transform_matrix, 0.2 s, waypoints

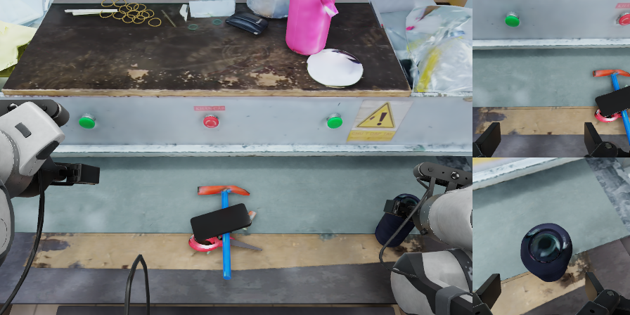R 378 -388 200, 48 -16 -86, -33 -95 -1, 88. L 350 304 395, 47 -2 -88, -2 -100 2, 88. Camera -2 7 933, 59 0 -80, 0 -100 0
right matrix: 0.816 -0.326 0.478 0.378 -0.285 -0.945 -0.159 -0.388 0.504 -0.007 -0.864 0.200; gripper: 0.088
left matrix: 0.880 -0.015 0.475 0.350 -0.004 -1.000 -0.024 0.304 0.475 0.019 -0.880 0.395; gripper: 0.088

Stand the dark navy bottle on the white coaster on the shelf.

right matrix: 0.812 -0.330 0.481 0.388 -0.282 -0.944 -0.170 -0.394 0.511 0.002 -0.860 0.194
